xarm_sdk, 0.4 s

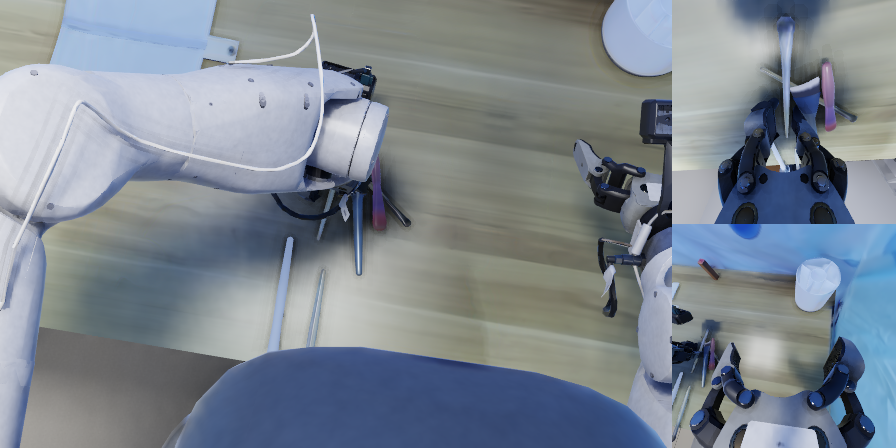R 455 -239 205, 80 14 -58, 16 -99 -2, 121. L 398 68 14, 0 0 -100, -12 -99 0, 17. Camera 188 26 1030, 16 3 -99, 18 -98 0
right.set_servo_cartesian([455.5, -238.9, 204.9, -177.7, -54.7, 7.2])
right.set_gripper_position(850)
left.set_servo_cartesian([398.0, 68.5, 13.6, 179.9, -0.1, -6.7])
left.set_gripper_position(117)

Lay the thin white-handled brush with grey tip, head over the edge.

left.set_servo_cartesian([398.1, 68.5, 13.2, 179.9, -0.1, -6.7])
left.set_gripper_position(0)
